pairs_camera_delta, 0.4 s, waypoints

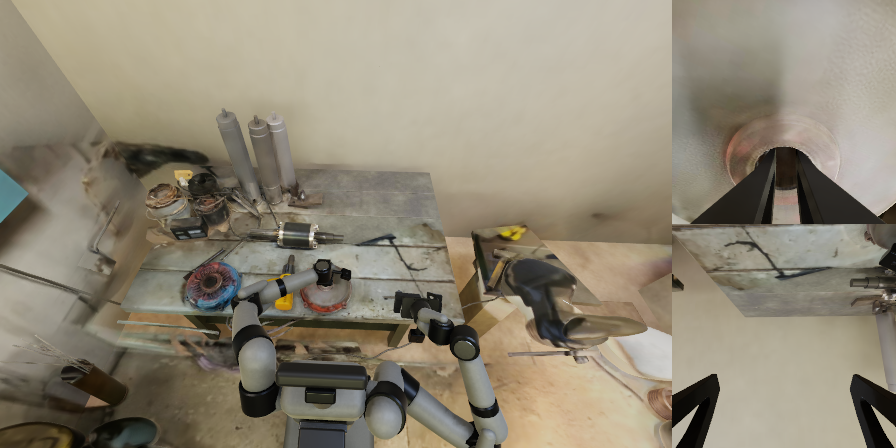R 244 222 909, 5 -24 97, -100 -6 3, 89. L -46 264 1271, -1 65 76, -6 76 -65, 14. Camera 1218, 1 -62 -79

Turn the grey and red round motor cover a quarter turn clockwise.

L: position x=+6 y=-19 z=-8 rotation rx=+1.9 ry=+0.6 rz=+0.2 grip=+28
